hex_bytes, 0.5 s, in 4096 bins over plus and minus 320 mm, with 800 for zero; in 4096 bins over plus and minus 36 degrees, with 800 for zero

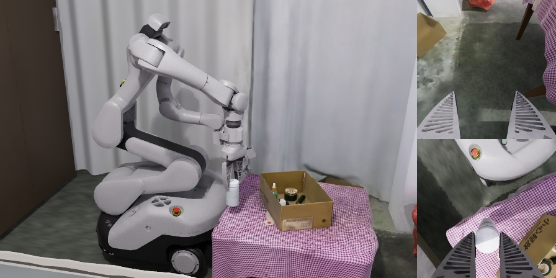R 94 738 1515, 1 100 0, 72 0 70, 52. L 245 1021 2076, 49 86 -11, -25 2 -97, 119. Base. Camera 878, 0 34 94, 100 0 0

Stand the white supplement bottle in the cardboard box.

80C7F3750807815810A0680080080080080080002D800800800
